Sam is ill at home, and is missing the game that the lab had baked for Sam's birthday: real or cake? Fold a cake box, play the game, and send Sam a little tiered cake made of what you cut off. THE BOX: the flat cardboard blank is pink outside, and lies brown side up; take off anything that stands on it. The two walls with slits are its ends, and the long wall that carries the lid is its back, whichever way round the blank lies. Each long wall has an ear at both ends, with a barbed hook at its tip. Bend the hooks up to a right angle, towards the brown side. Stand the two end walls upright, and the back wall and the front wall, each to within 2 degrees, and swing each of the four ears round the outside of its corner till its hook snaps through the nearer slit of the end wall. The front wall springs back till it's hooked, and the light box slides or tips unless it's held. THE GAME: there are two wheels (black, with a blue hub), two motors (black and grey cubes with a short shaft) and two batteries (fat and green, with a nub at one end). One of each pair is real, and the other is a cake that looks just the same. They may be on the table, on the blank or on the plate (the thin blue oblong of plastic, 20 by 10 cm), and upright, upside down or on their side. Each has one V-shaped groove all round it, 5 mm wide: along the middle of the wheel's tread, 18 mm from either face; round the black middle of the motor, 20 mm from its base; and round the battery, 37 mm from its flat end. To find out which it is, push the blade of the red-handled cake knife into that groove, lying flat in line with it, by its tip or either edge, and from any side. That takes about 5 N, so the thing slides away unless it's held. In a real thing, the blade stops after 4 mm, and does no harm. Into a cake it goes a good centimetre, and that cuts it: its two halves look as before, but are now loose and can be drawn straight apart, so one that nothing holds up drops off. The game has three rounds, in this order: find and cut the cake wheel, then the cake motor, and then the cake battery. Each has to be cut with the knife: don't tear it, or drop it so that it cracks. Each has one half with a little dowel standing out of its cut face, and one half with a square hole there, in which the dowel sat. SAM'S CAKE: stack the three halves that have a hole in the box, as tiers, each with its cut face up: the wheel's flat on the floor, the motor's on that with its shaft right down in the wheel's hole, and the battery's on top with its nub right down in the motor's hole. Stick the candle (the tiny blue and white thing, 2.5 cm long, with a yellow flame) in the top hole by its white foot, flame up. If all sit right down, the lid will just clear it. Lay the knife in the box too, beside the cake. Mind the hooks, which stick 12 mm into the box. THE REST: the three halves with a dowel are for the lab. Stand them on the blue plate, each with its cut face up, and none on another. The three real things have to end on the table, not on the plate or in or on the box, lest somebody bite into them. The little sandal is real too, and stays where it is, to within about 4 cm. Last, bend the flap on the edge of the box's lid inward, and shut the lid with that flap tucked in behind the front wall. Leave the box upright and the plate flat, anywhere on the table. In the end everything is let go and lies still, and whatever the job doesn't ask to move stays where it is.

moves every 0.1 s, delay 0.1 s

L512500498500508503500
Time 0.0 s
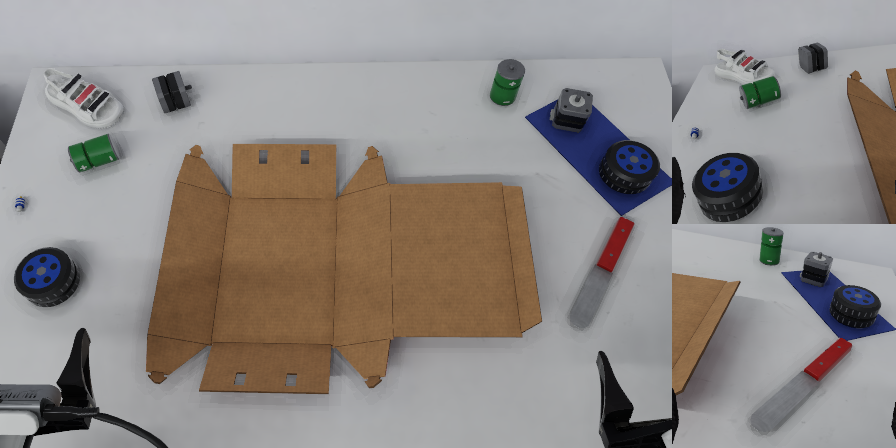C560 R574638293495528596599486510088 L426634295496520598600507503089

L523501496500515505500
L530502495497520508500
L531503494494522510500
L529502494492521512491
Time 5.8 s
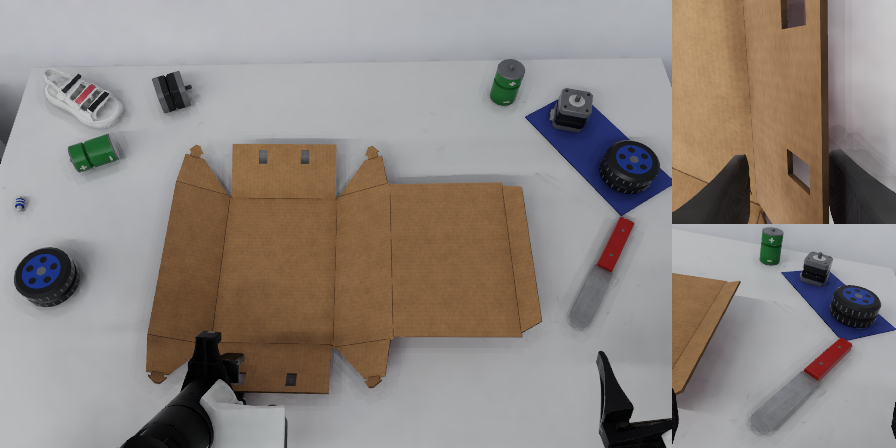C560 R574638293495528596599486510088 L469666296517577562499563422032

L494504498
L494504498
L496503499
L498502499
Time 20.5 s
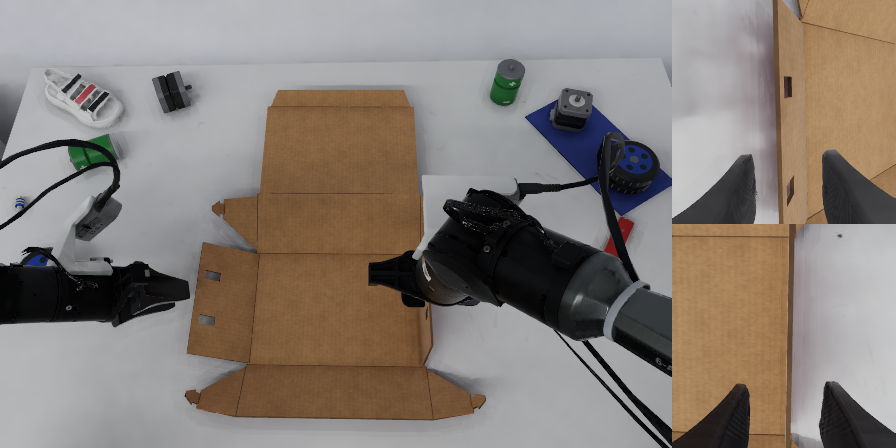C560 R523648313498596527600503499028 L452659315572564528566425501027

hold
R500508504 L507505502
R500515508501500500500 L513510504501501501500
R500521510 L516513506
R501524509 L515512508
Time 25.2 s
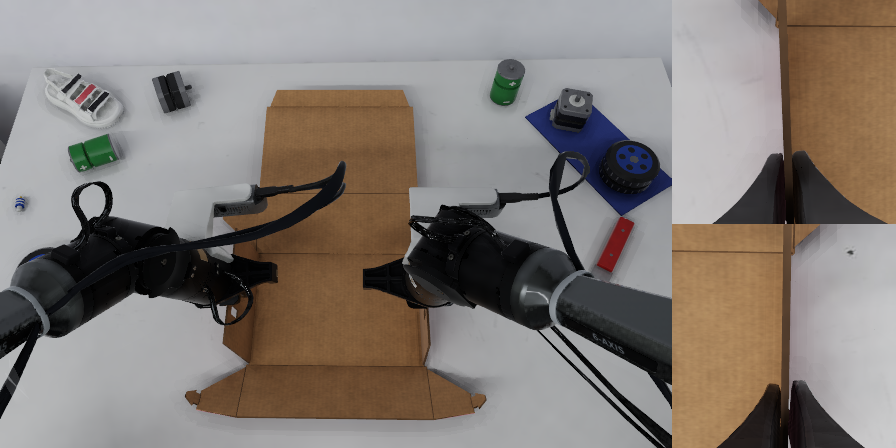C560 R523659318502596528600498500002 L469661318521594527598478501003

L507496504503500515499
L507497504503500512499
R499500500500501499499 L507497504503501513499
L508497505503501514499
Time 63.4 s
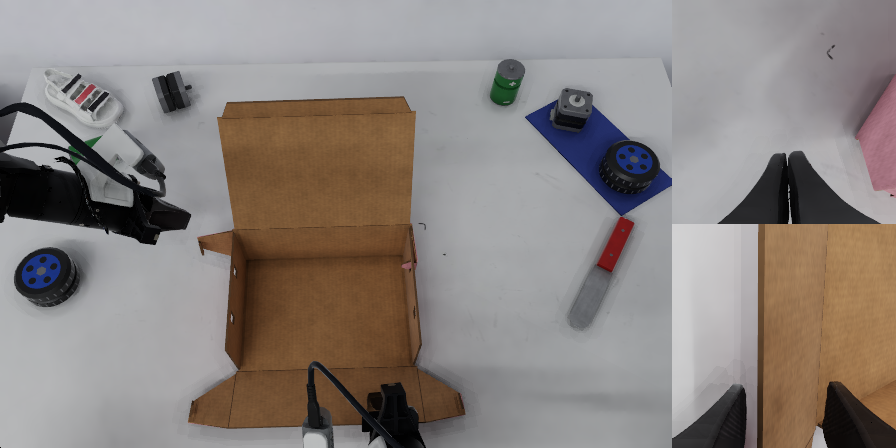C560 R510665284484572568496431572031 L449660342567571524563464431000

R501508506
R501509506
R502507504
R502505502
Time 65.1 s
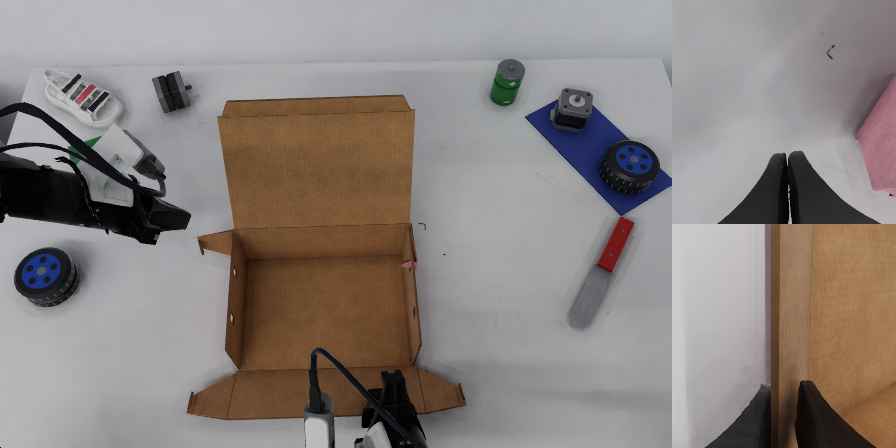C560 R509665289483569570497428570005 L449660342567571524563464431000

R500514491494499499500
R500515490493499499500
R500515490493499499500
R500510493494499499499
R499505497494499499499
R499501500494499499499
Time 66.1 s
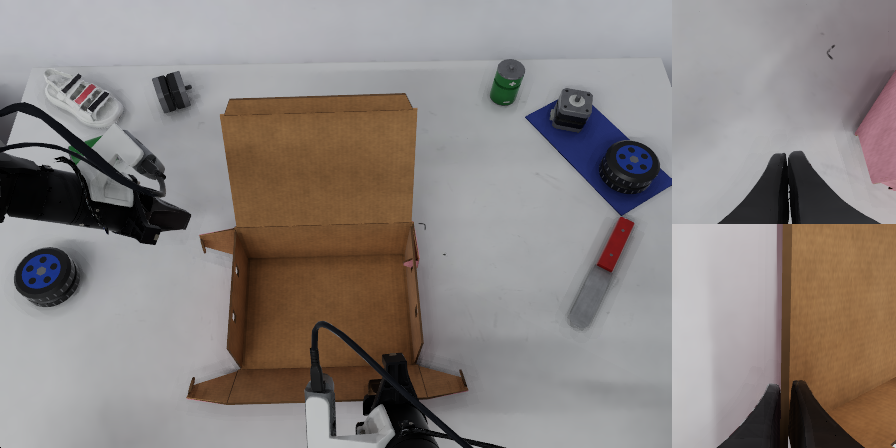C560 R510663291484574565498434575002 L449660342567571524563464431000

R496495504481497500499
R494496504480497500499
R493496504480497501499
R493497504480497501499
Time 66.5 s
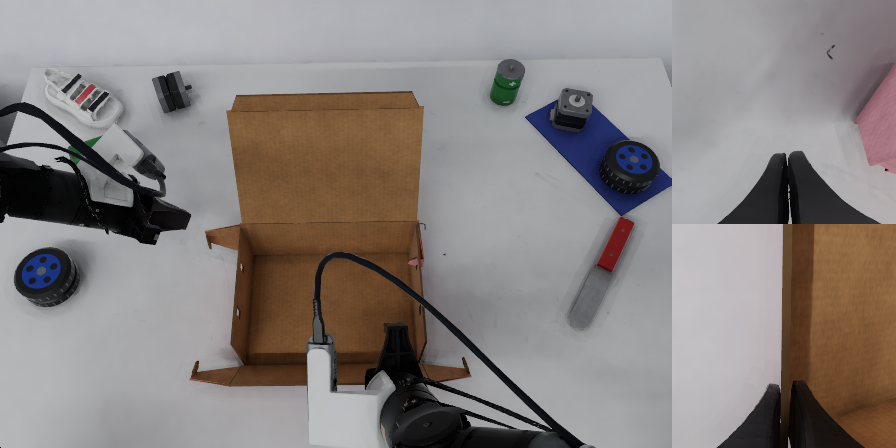C560 R511661293486586549498451587002 L449660342567571524563464431000

R493497505481496502499
R493498505481496502499
R492498505481497502499
R490499503487497502499
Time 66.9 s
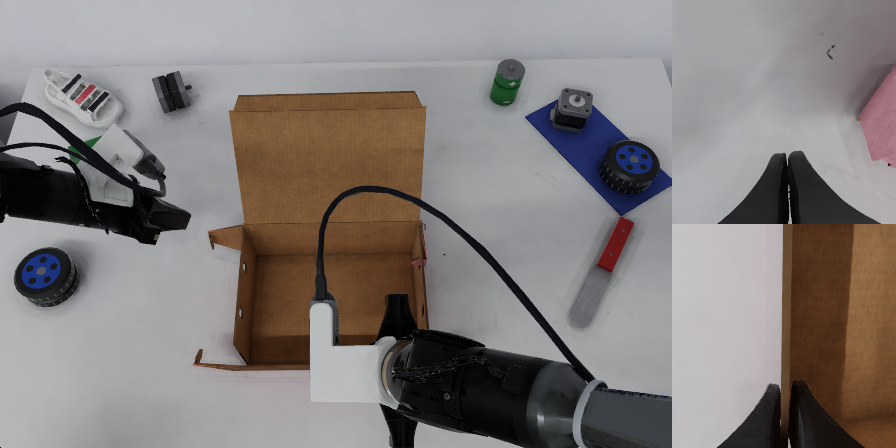C560 R511660296487595529498471596002 L449660342567571524563464431000

R490500504487497502499
R490500505486497503499
R490501504489497503499
R491502504488498503499
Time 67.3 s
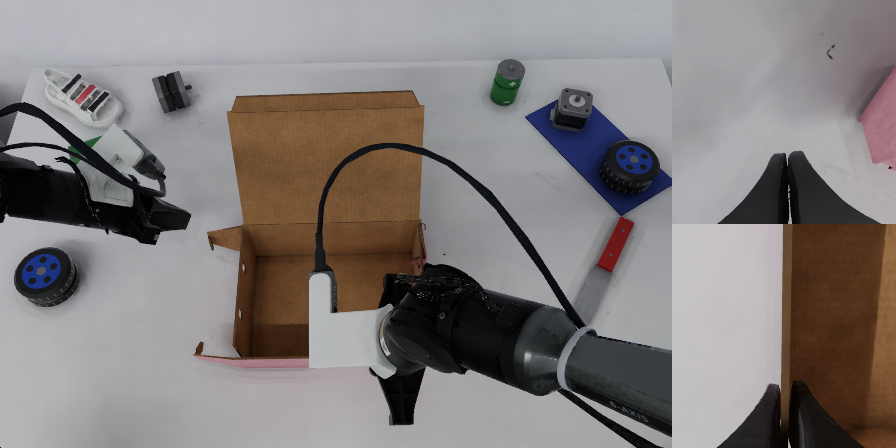C560 R511659297488598513498486599002 L449660342567571524563464431000

R491501505486498503499
R491501504489498503499
R491502502493498503499
R491502500497499503499
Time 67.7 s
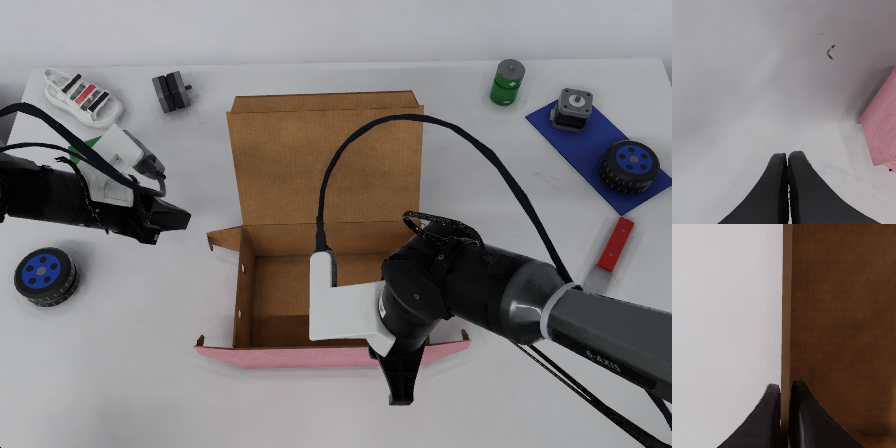C560 R511659299488599501497499600002 L449660342567571524563464431000

R491502499499499503499
R491502499499499503499
R491502499499499503499
R492501499
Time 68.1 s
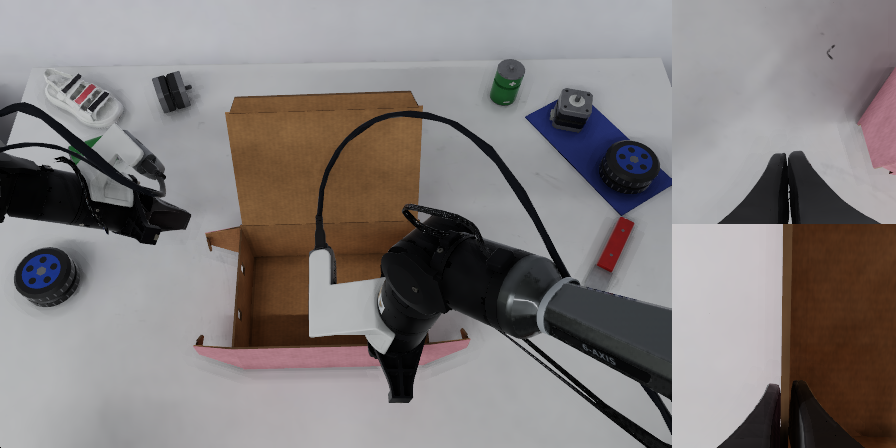C560 R511659299487599499497501600002 L449660342567571524563464431000

R494500500
R495500501
R496499501
R497499501
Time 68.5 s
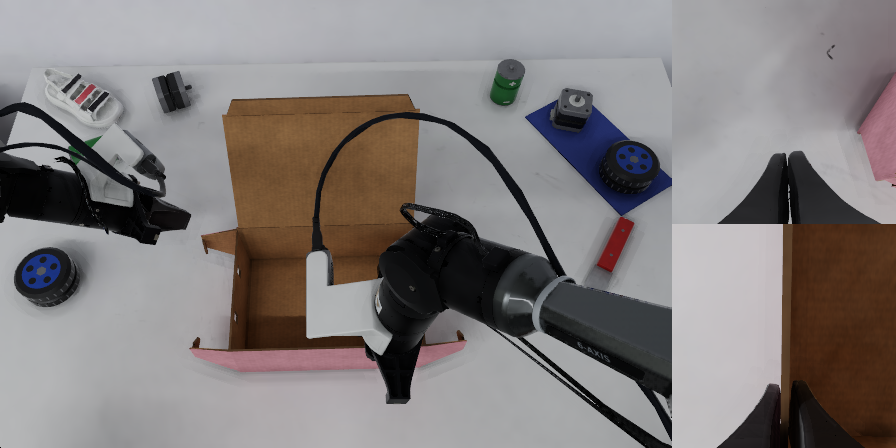C560 R510660299487599498496502600002 L449660342567571524563464431000

R498499500
R498499500
R498499500
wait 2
L511500501
L523500501
L530501502
L532501503
L518502496
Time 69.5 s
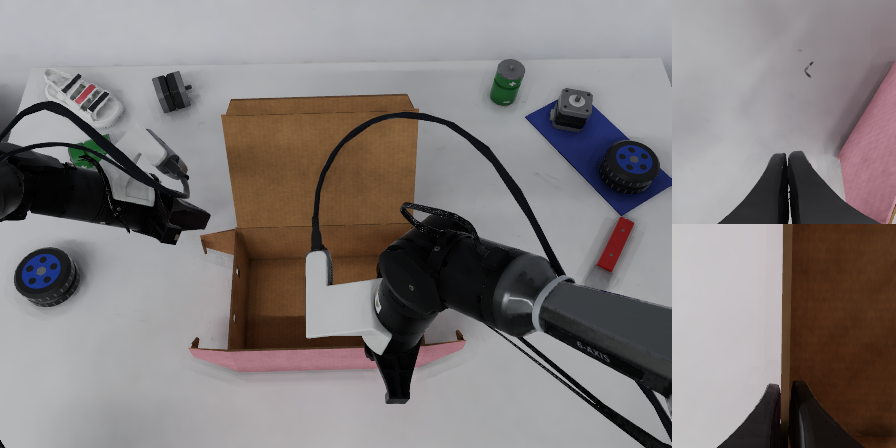C560 R510660299486599498496502600002 L457660342567571522561465429000

L504502488500497499500
L495501484
L492501483
L493501482
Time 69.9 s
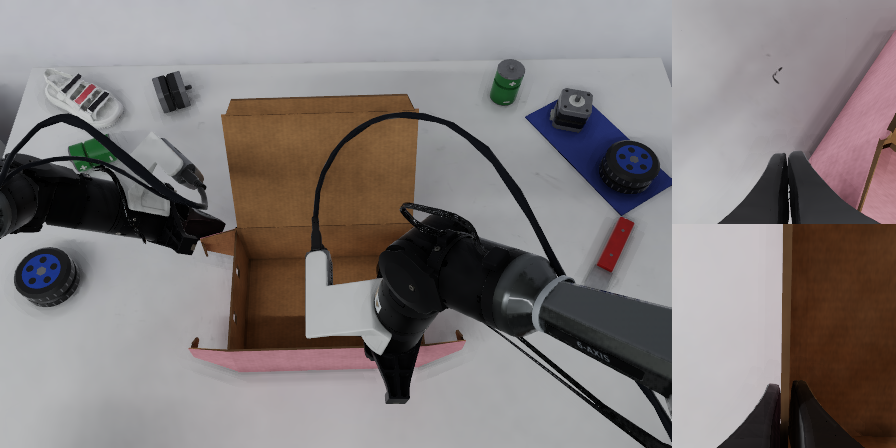C560 R510660299486599498496502600002 L460660338568570522561464429000

L495501480
L500502480
L505502481
L510503484
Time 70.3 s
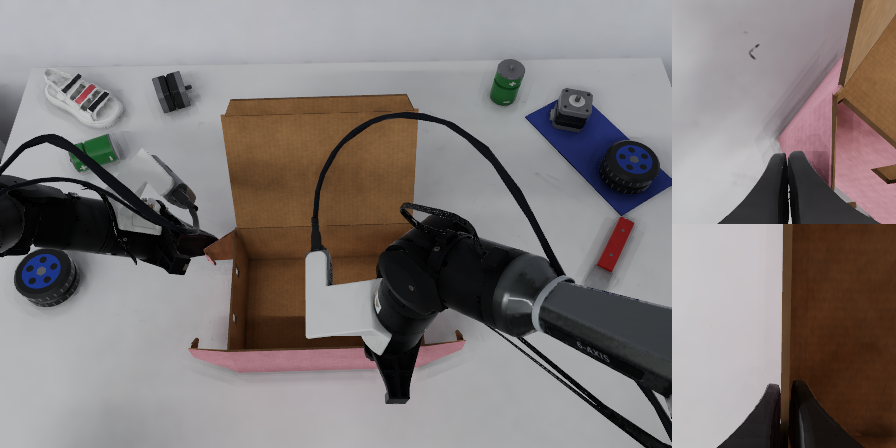C560 R510660299486599498496502600002 L459658331568570524561464430000

L514504485
L518505488
L520505490
L520502490497501498500
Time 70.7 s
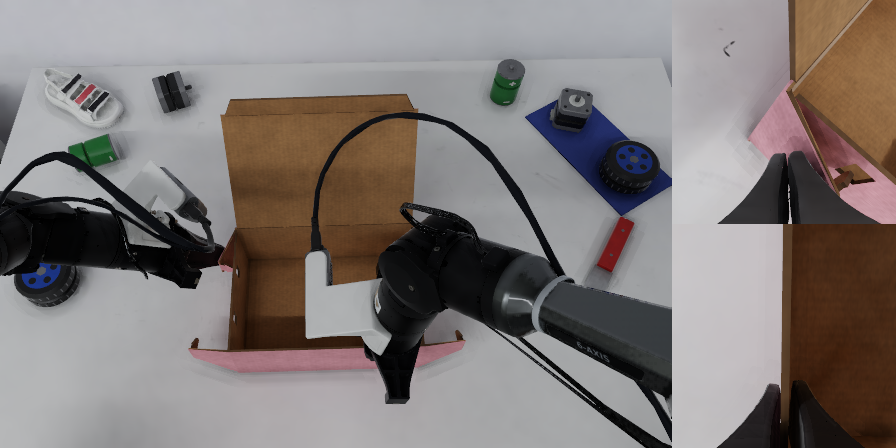C560 R510660299486599498496502600002 L463658328567570525563466430000

L519499489496503495500
L520498486495504493500
L522496484495506492500
L524495483495506492500
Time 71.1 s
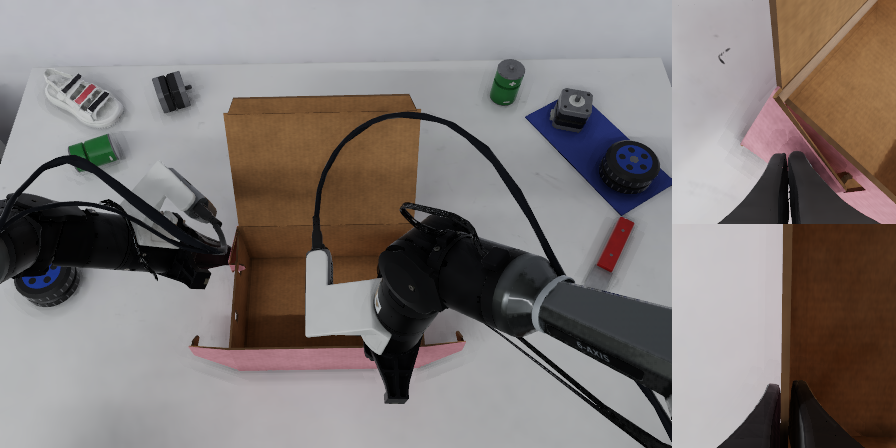C560 R510660299486599498498502600002 L465658328566570527564467431000

L523496483495507492500
L525495481494507491500
L527494480494508491500
L529493478494509490500
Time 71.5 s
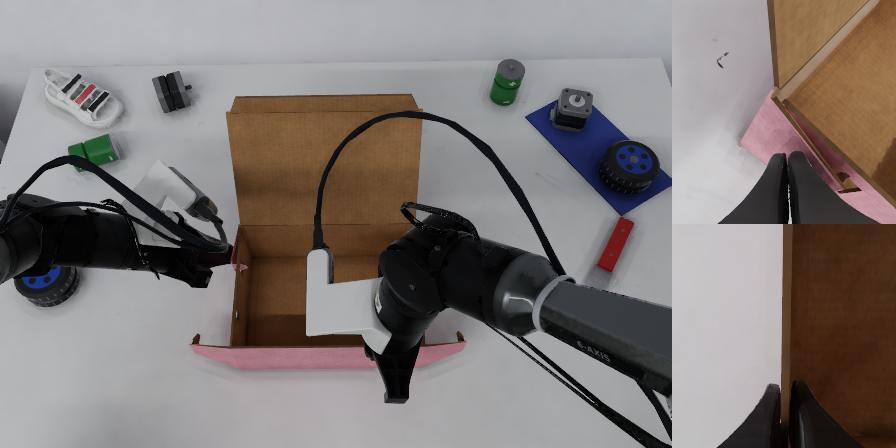C560 R510660299486599498498502600002 L465658329566570527564466431000

L530492477494509490500
L529492478494509490500
R498501500 L528493478494510490500
R497501501501497501499 L523495480495508492500
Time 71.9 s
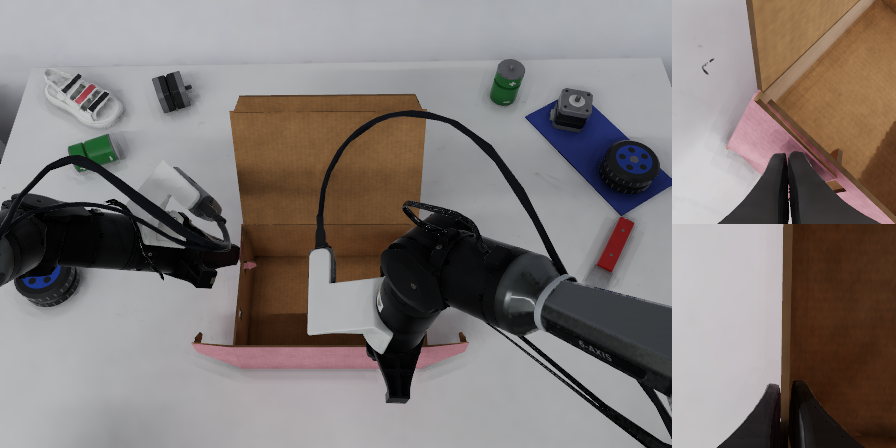C560 R510660299487599497499503600002 L467657328568569526563464431000

R497501501501497501499 L523494480495508492500
R497501501501497501499 L523495480495508492500
R497500501501497501499 L523495480495508492500
R497501501501497501499 L523495480495508492500
R497501501501497501499 L523495480495508492500
R497501501501497501499 L509499484496507495500
R497501501501497501499 L494503487497505498500
R497501501501497501499 L482506491498503500500
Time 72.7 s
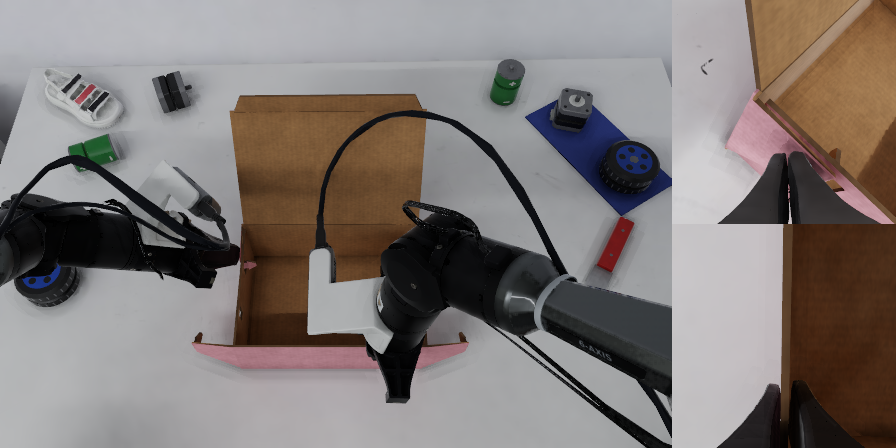C560 R510660299487599497499503600002 L467657327569568525562463431000

R498501500501497501499 L469511497499500504500
R499501500 L463512493499498504500
L463510485499497503500
L467508472498497501500
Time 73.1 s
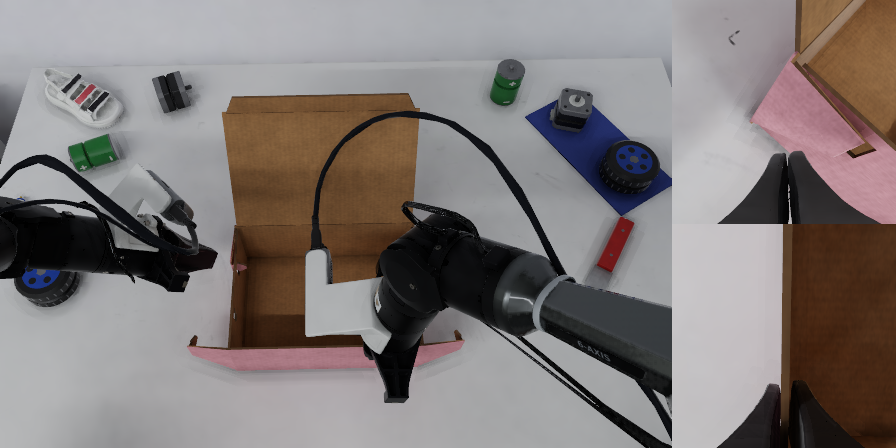C560 R509660299485599498497502600002 L458658326567570526563465431000

L472507464498497500500
L477507463498498500500
L483508459498498499500
L488508455497498499500
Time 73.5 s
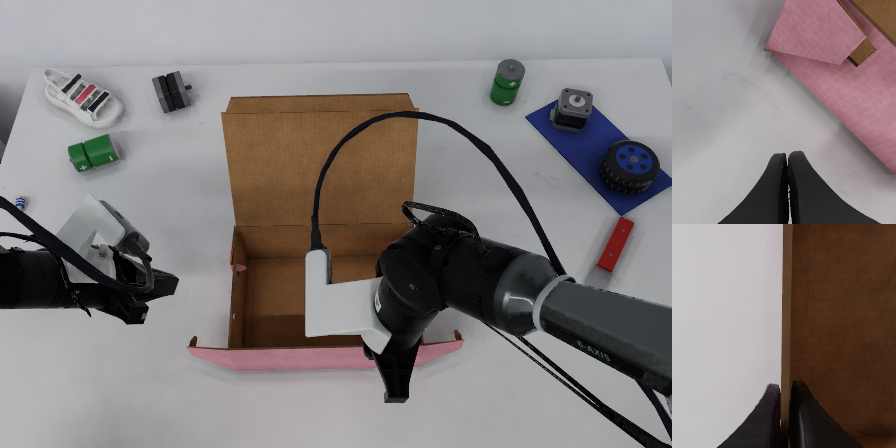C560 R509660299485599498496502600002 L448658317564570530568466434000

L492508455497498498500
L500509459497498498500
L506509464497499498500
L509509468496499498500
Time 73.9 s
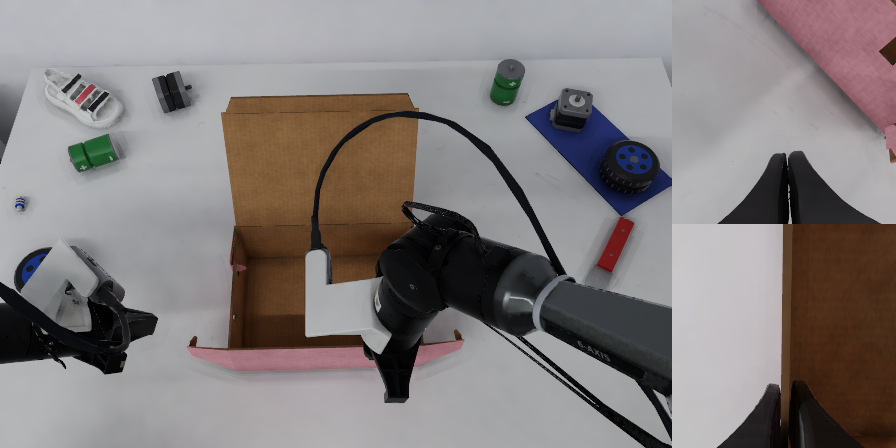C560 R509660299485599498496502600002 L445658305562570534571467437000

L508508473496499497500
L506508479496499497500
L508508483496500497500
L510508486495500497500
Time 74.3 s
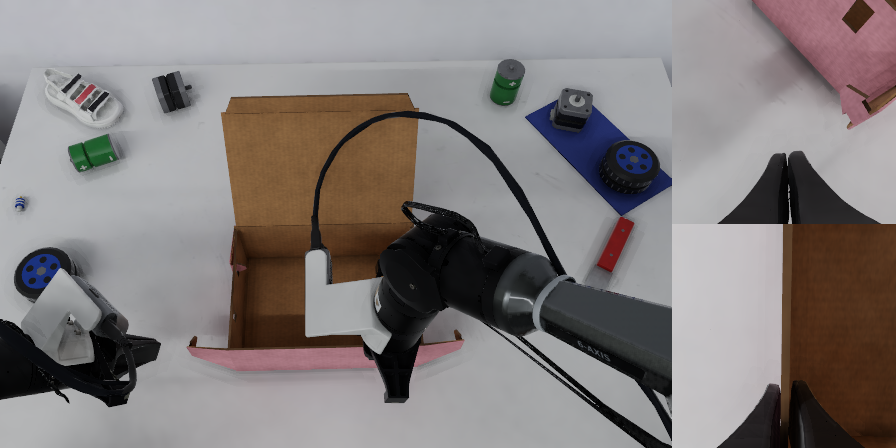C560 R509660299485599498496502600002 L447659299562570535572468438000

L511508487495500497500
L511508489495499497500
L510508490495498497500
L509509490495498497500
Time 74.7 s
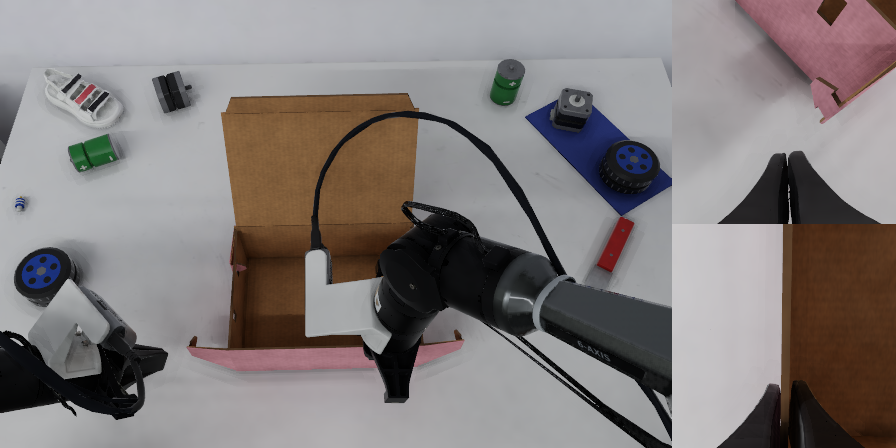C560 R509660299485599498496502600002 L449659296562570535571468437000

L507509492495498497500
L505508493495498498500
L503508494495499498500
L502508494494499498500
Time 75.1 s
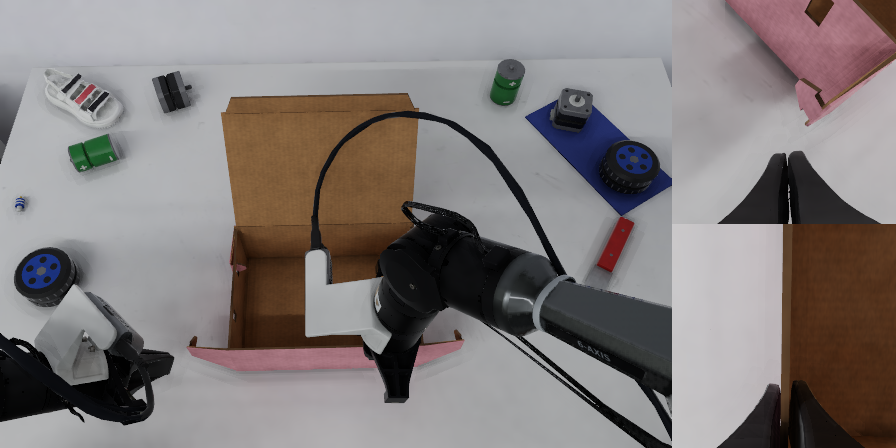C560 R509660299485599498496502600002 L451659295562570536572469438000

L502508494494499497500
L502508495494499497500
L502507495495499498500
L501505497497499499500
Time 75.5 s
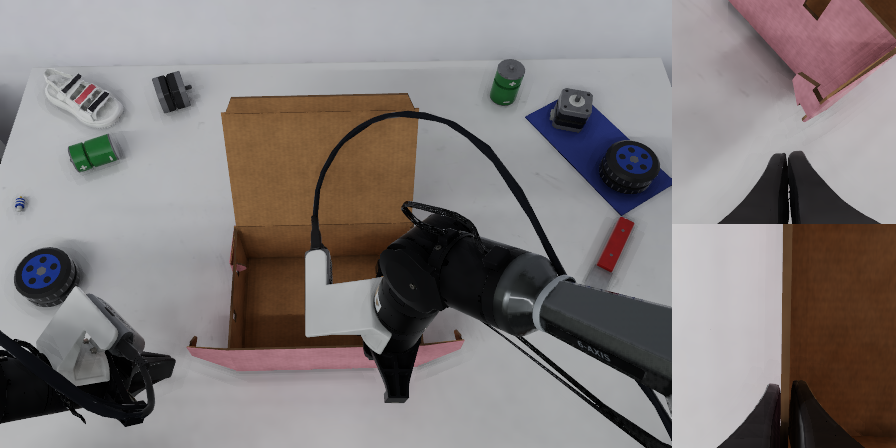C560 R509660299485599498496502600002 L451660295562570534572466439000

L501503498
hold
hold
hold
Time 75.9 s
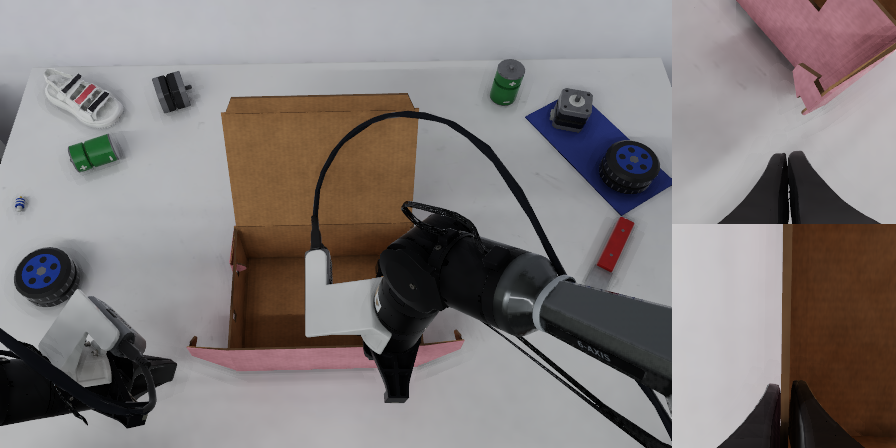C560 R509660299485599498496502600002 L452661294563570534572464440000

hold
L509499498
L517499497499499500500
L523498497
L524497498500497500500
L513496506501497500500
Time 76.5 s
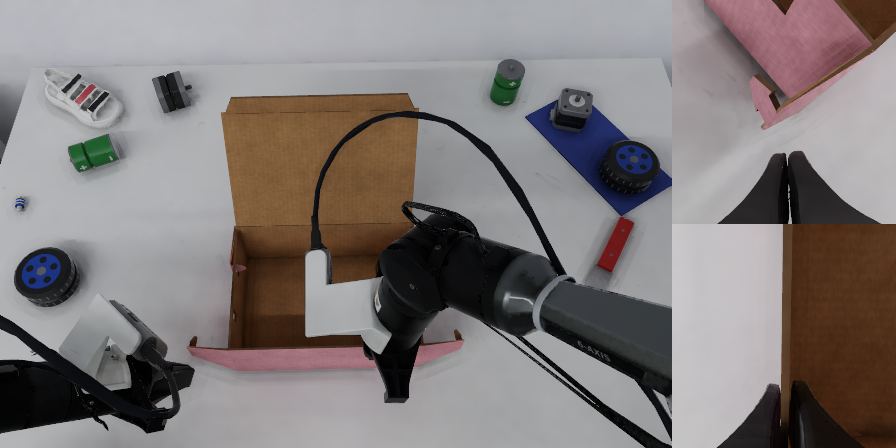C560 R509660299485599498496502600002 L458661292563571532571463440000

L501496515501497500500
L496496522
L496495526
L499495527503500501500
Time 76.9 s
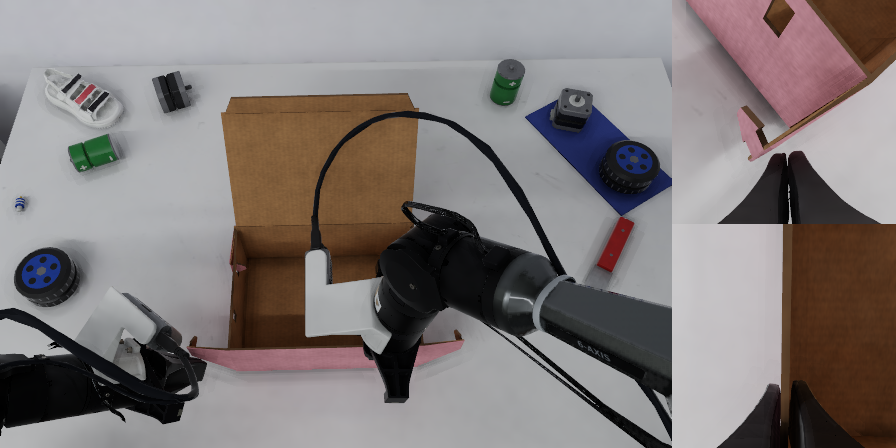C560 R509660299485599498496502600002 L460661295563571532573461443000

L503495526503500501500
L508495524504500501500
L512494523504500501500
L515494519504500501500
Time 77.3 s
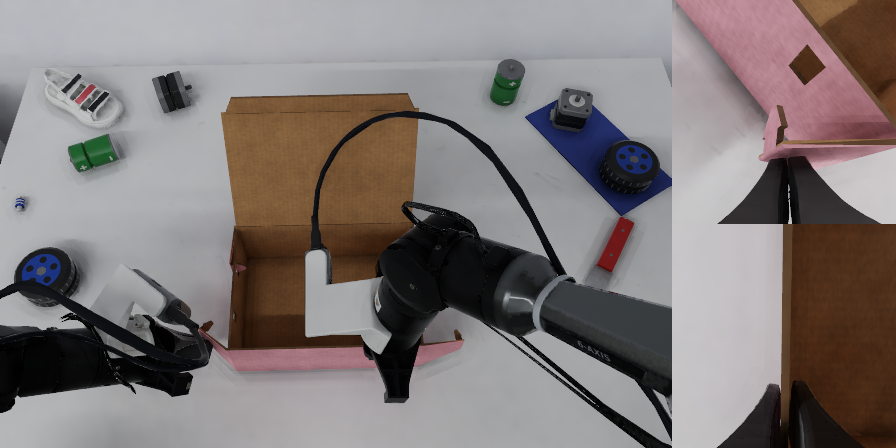C560 R509660299485599498496502600002 L462661301563571532573461443000

L518493516503499501500
L517491510503501498500
L515488505503502496500
L516485501503504494500
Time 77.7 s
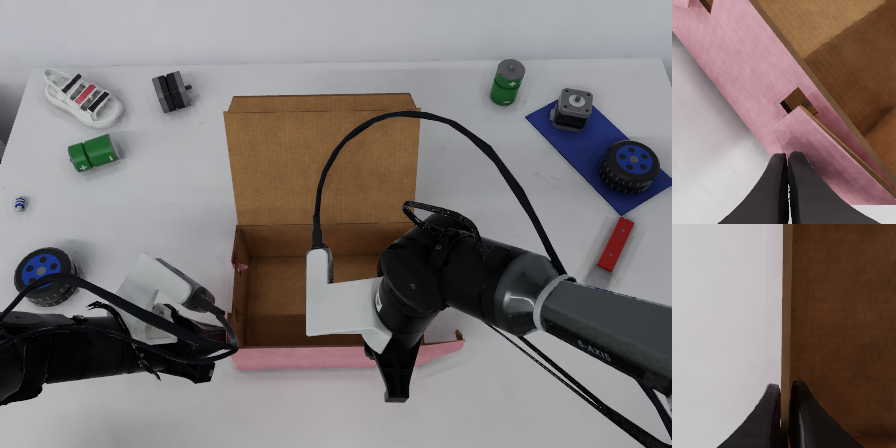C560 R510660299486599498497502600002 L466662304562572532574462444000

L517483500503506493500
L516482498503507493500
L516482499503506493500
L518481497503507492500
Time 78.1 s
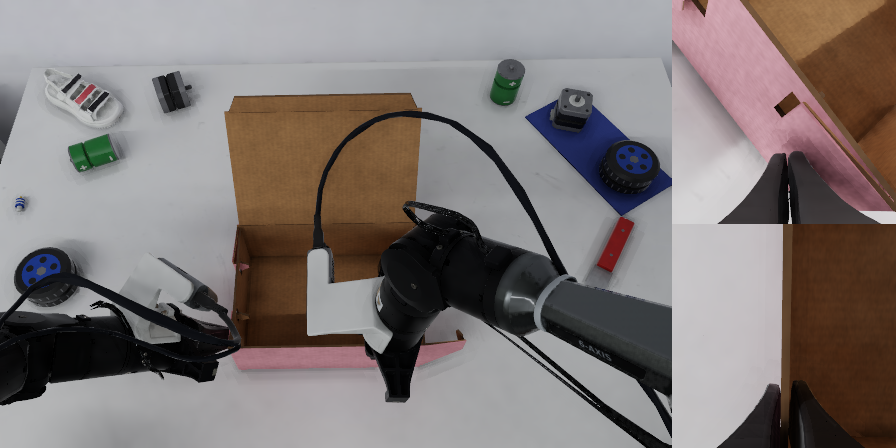C560 R510660299486599498497502600002 L467662304562571532573461445000

L520479496503508491500
L523478495503509490500
R498499499 L523477494503509490500
R497499500 L523478495503508490500
R497499500 L522478495503508490500
R497499500 L521478496503508491500
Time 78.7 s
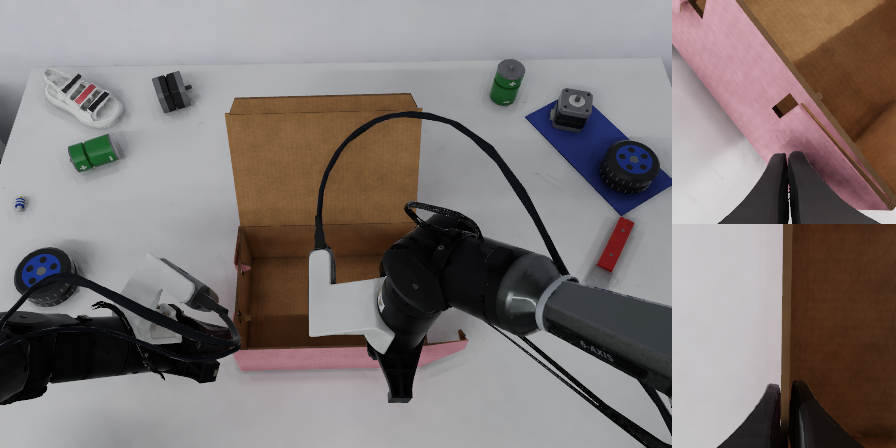C560 R511660299486599498497502600002 L467662303563571531573460444000

R496499500 L521478496504508491500
R496499500 L521478496504508491500
R496499500 L520478495504508491500
R495499499 L520478495504508491500
R495499500 L520478495504509491500
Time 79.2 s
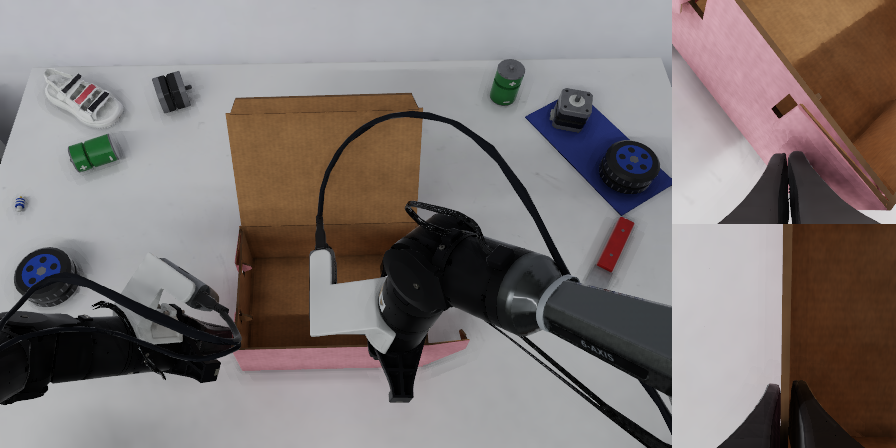C560 R511660299487599498497502600002 L467662303563571531573459445000

R495499499 L506483499504507494500
R495499499 L493487503505504497500
R495499500 L481493506505502501500
R495499500 L469500510506500506500
R495499500500500501519 L477490508506507510500
